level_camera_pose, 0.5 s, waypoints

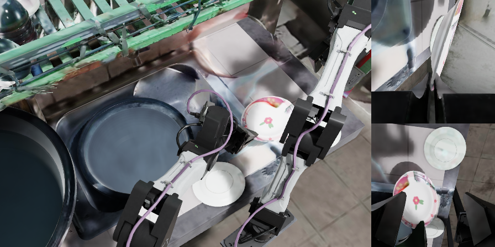R 383 769 629, 31 91 26, 61 2 -79, 83. L 188 914 542, 63 48 62, 37 -88 30, 4. Camera 1017, 0 85 53, 100 0 0
R596692407531591526561502421083 L547729385563548562537412530004

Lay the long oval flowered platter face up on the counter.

R596694408529592525562502422084 L546733384562551560536414535000
